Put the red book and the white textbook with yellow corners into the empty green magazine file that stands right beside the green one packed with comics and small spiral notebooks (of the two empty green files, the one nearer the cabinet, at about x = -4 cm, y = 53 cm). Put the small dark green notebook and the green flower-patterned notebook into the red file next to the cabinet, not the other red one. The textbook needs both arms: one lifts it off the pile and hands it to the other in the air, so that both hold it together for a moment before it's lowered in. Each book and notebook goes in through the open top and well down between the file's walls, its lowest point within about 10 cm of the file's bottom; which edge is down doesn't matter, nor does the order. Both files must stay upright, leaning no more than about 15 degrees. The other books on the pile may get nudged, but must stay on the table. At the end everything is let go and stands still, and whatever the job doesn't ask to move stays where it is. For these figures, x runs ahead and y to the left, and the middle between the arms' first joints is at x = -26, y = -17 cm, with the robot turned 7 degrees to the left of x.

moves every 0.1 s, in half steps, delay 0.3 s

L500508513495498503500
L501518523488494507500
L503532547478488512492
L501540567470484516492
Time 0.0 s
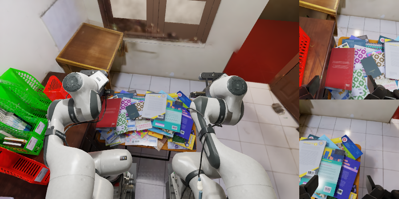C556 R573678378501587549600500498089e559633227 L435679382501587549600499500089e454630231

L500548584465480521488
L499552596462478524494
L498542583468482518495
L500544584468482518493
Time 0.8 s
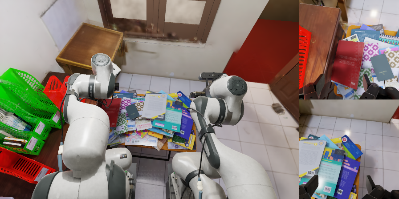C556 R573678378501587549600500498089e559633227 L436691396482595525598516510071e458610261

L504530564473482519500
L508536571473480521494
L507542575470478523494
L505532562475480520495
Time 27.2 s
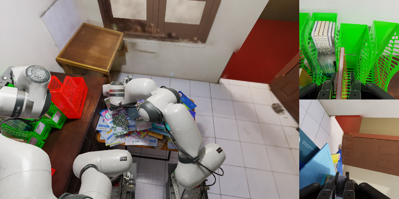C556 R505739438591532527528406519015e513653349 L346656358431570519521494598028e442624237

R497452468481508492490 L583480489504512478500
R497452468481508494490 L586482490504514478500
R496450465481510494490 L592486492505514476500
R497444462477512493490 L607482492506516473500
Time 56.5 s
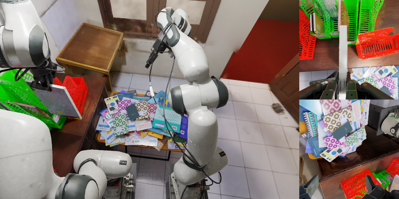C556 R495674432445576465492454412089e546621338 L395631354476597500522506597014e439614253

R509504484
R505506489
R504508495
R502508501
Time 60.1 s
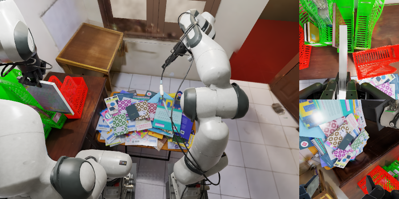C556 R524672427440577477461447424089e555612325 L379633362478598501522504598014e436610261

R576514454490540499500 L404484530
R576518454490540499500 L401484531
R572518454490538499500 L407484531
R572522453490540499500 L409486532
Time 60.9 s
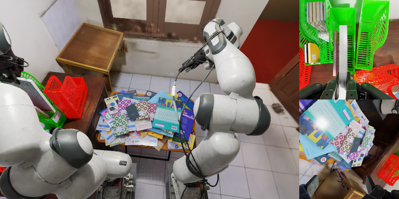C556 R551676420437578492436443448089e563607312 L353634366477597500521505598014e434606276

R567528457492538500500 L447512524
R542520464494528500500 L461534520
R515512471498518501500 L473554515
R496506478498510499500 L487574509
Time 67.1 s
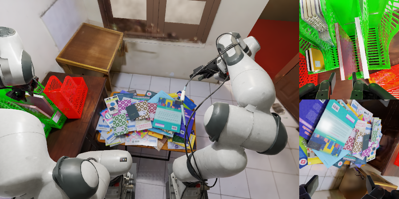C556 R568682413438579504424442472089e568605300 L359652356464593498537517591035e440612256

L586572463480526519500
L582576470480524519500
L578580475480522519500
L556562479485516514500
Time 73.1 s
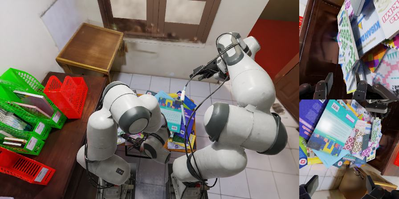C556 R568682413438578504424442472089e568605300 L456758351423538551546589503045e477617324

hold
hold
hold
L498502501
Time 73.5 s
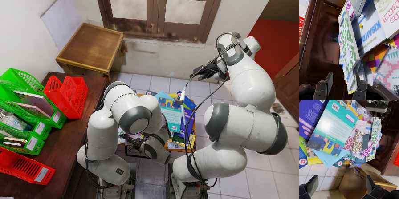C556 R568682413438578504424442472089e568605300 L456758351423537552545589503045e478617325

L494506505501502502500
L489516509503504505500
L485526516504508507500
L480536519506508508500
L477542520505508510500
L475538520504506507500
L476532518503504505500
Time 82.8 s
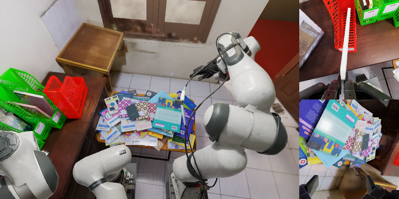C556 R568682413438578504424442472089e568605300 L393663278468595503536510593007e473675214

L486496490499494498493
L487498496
L486498498
L487496496
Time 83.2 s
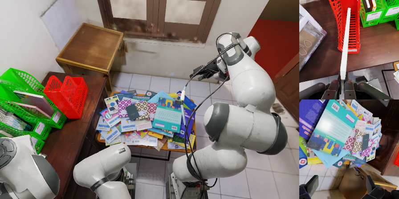C556 R568682413438578504424442472089e568605300 L392663276466594504534509594007e479675216

L489496495
L493494494
L496494493
L497496495
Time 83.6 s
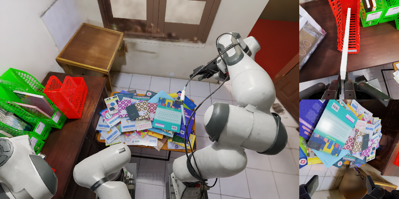C556 R568682413438578504424442472089e568605300 L391663276467594504534508594007e479674216

L497498495
hold
hold
hold
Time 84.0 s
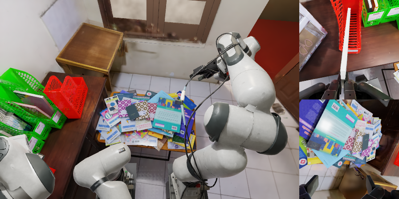C556 R568682413438578504424442472089e568605300 L390662275468595503533508594007e479672217

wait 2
L493502510
L485502516
L460504528e505464510
L437506538e500442513
L420510539
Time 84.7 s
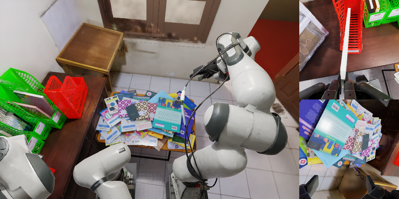C556 R568682413438578504424442472089e568605300 L390662275467595502532509594007e479671217

L410512536495500496493
L421510529495500496493
L421506529e477418520
L416502529e469418520
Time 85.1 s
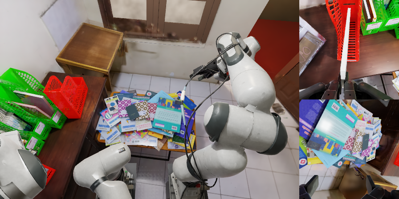C556 R568682413438578504424442472089e568605300 L383662279466594505532507594007e478668217

L424500524
L427512520
L429524521
L447548518
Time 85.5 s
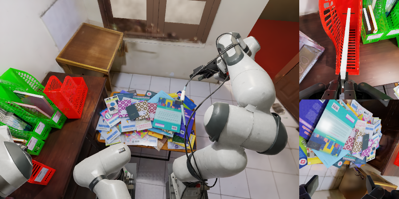C556 R568682413438578504424442472089e568605300 L369664285466594504532508594007e474657219

L463568514
L483586508
L498598506
L507582506
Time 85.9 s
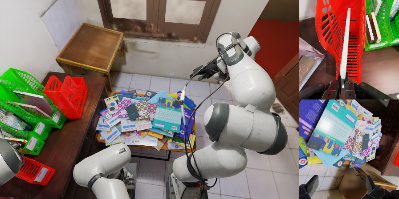C556 R568682413438578504424442472089e568605300 L360668287467594502532509594007e471651221

L513584504e541542495
L516582501e549544498
L515580498
L515574498
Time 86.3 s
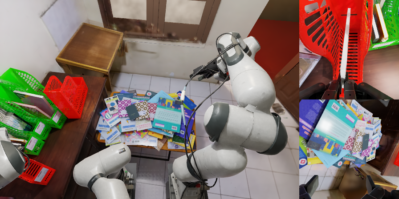C556 R568682413438578504424442472089e568605300 L357680288469595501532510594007e470652220

L514564502503504503493
L513554504503504503493e535532502
L511544505503504503493e532526503
L510534503
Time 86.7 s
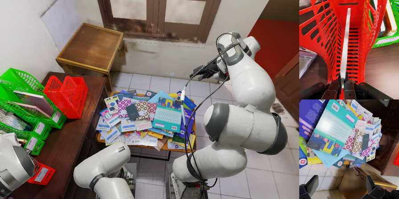C556 R568682413438578504424442472089e568605300 L358691287469595500531510595007e475654220

L508528500
L506524500
L506524502
L506526502e524514505
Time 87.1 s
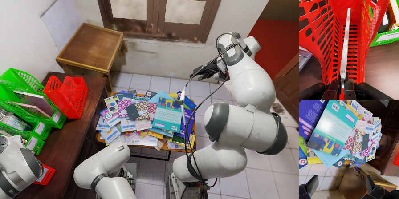C556 R568682413438578504424442472089e568605300 L359697287468595501531510595007e478656221

L508526502e526514505
L508522500
L507516498
L505512497
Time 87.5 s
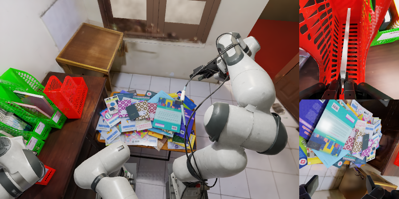C556 R568682413438578504424442472089e568605300 L359699288468595501531509595007e479656221

L504508499501504502514
L504508499501504502513
L504508499502504501512
L506508500
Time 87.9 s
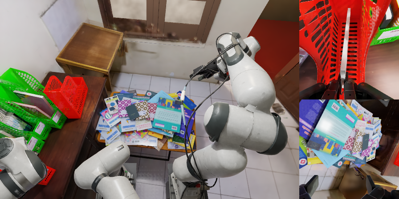C556 R568682413438578504424442472089e568605300 L359701288468595501531509595007e480656222

L506506500
L504502501
hold
hold
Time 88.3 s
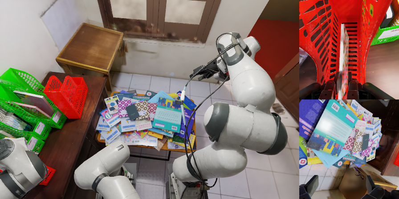C556 R568682413438578504424442472089e568605300 L359702287467595502531509595019e481657222

hold
hold
hold
hold
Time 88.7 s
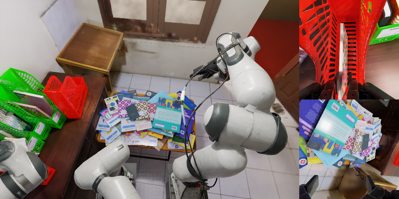C556 R568682413438578504424442472089e568605300 L360702288467594503532508594019e482658222

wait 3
L502488499
L504474499
L510452503498502499500
L517430507498504499500
L531428530496510501500
L540432554493518504500e493486502
L537454551493516502500e493488502
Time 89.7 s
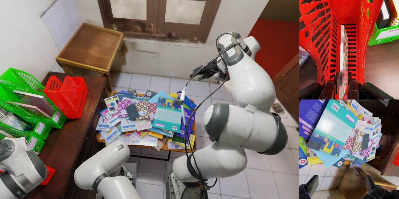C556 R568682413438578504424442472089e568605300 L360699288466594503532509594019e482658222

L543472561491518502504
L546488570489522501500
L552494584487526502500
L545498567491520502500
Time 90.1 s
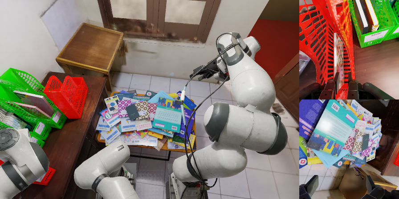C556 R568682413438578504424442472089e568605300 L362690293462593503537513592019e482656223

L544500569491522503500
L547502572491522503500
L552502586490526505500e472484496
L546500572493522504500e476484497
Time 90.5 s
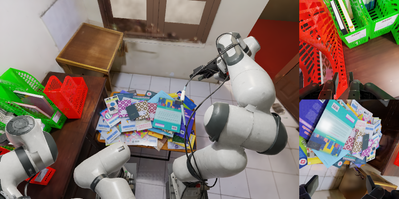C556 R568682413438578504424442472089e568605300 L367689303459591502547519586024e479655222

L542504575492522506506
L543506581492524506506
L548510593489526507500
L540510576491522503500
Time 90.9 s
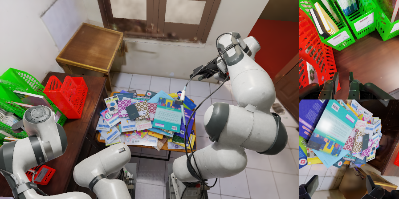C556 R568682413438578504424442472089e568605300 L373689313456590502556526578025e475654220

L541514579490520505500
L542516583490522505500
L548520593489524507500
L542518575491518503500
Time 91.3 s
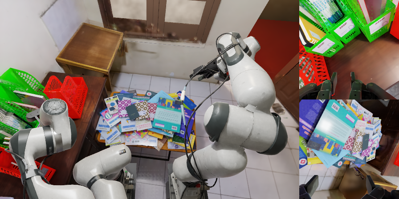C556 R568682413438578504424442472089e568605300 L378690324452588503565533569030e470652220

L544524576491516503505e442442520
L547526581492518506505e440438526
L553530591491522508500
L541524573491516508500
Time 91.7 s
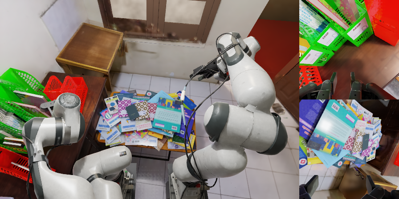C556 R568682413438578504424442472089e568605300 L383691334448585505571539558031e464647221

L542528571491516510500
L541530573492518512500
L547534581492522514500
L539530566492516512500
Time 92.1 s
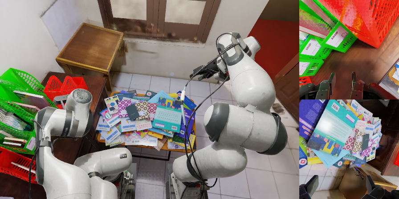C556 R568682413438578504424442472089e568605300 L389695345447584509576543548035e456641223

L543534565492518512505
L549536569494520513505e462436558
L557542575494524515500e461432568
L549536560495518511500
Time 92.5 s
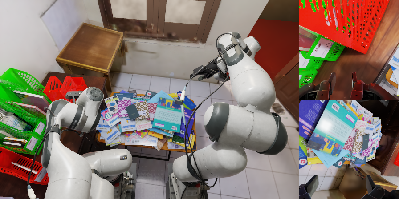C556 R568682413438578504424442472089e568605300 L395698354443581512578550538036e452633228

L553540560496518513500
L555542560496520513500
L562548566497524516500
L552542551497518512500
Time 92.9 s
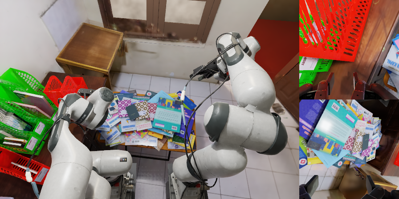C556 R568682413438578504424442472089e568605300 L401703363439578517579556527040e448626235

L556546550497518512505
L562548552498522514505
L571552556498526514500e494446590
L558544542499518510500e492456575
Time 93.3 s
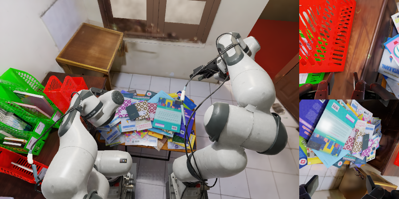C556 R568682413438578504424442472089e568605300 L408708371436574523577562516041e446620243

L564550538499520510500
L567550541499524512500
L575552543500526513500
L584560539500530513500
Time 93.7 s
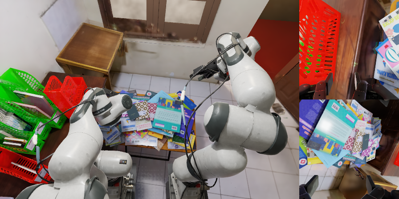C556 R568682413438578504424442472089e568605300 L416713377435569531574567506045e446614251

L589566537500532513500
L585564531499530512500
L586568525499532510500
L590568520499534510500
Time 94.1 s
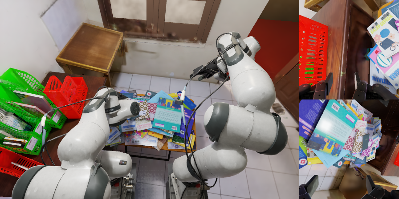C556 R568682413438578504424442472089e568605300 L423718382434565539569572497045e447610259

L584562519500530508500
L588564511500532506500
L592566506500536506500
L585560502501532504500
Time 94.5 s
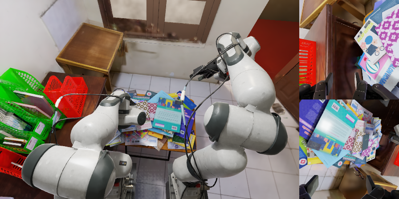C556 R568682413438578504424442472089e568605300 L435727386438559552561578484045e449606271

L588564493501534502500
L587566486501536502500
L575558485501532502500
L574560476501532502500
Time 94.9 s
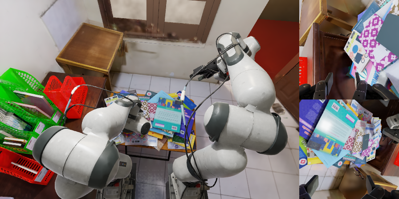C556 R568682413438578504424442472089e568605300 L446734387446555563553581474045e452605280

L571556473503532503500
L567554472505530504500
L549540477504522501500
L542536479504518501500
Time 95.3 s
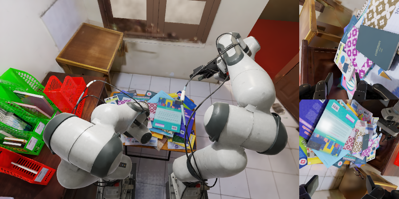C556 R568682413438578504424442472089e568605300 L457741385457555572545582465045e454604288

L537530482504516501500
L535528481504514499500
L533526481504514499500
L528524481504512499500
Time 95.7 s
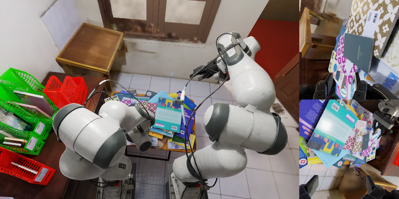C556 R568682413438578504424442472089e568605300 L463747383465553577538583460045e457604294

L526520483502510499500
L525520485502508499500
L523518484503508497500
L525518486505510497500
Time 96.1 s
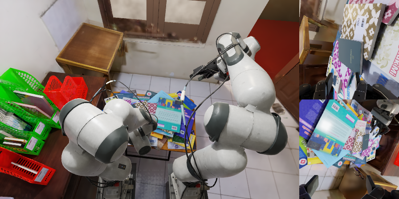C556 R568682413438578504424442472089e568605300 L467750381470552580534584458045e458605298

L520514487503506497500
L514512487
L512508489
L511506493
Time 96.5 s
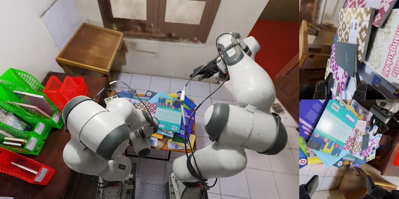C556 R568682413438578504424442472089e568605300 L469751380473552581532584457045e459605300

L511504493
L511504493
L511504493
L506504493
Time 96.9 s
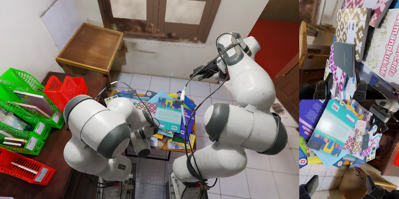C556 R568682413438578504424442472089e568605300 L469752380474552581532584456045e460605301

L501502496
hold
L496500499
hold
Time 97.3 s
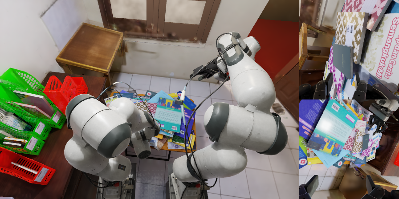C556 R568682413438578504424442472089e568605300 L471752379475552582533584457045e460605302

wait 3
L497504503
L496508507
L494518515
L495528524498500499500
L494536534497502497500
L494544540495500496500
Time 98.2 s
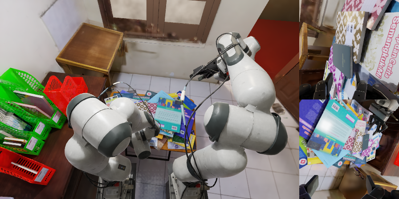C556 R568682413438578504424442472089e568605300 L471753379475551582533584458045e461606303

L491540543495500496500
L491534543495498496500
L491524543
L489518543
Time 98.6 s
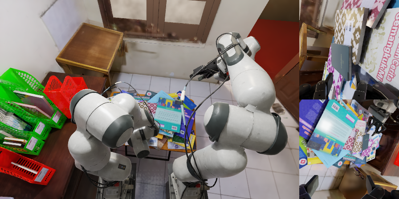C556 R568682413438578504424442472089e568605300 L470756382476551583533584458045e461607309

L492512535
L494510527
L494500519503500503493
L495490515511500505493
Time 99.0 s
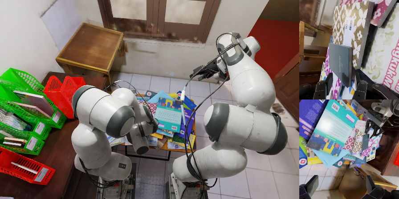C556 R568682413438578504424442472089e568605300 L468758387475552582534584457045e461609316

L494482513518498509484
L496478507524496511489
L498478501524496511476
L498478499524496509485
